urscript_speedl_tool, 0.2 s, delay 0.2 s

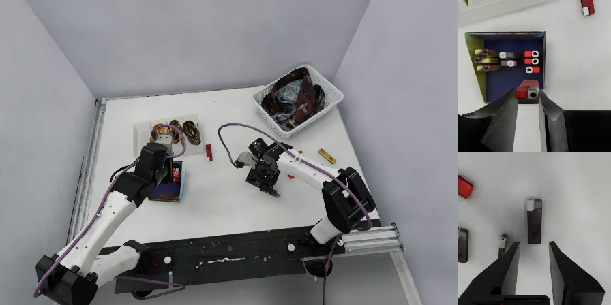R 130 932 372, -17 98 7, -40 0 -92, 40. L -226 810 381, 5 71 71, 100 0 -7, 23. Camera 987, -1 87 48, 100 2 0

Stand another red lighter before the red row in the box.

speedl(in_tool([0.009, -0.001, 0.067, 0.00, 0.00, 0.00]), a=5) # right
rq_move(140) # right
speedl(in_tool([-0.098, 0.002, 0.113, 0.00, 0.00, 0.00]), a=5) # left
rq_move(223) # left
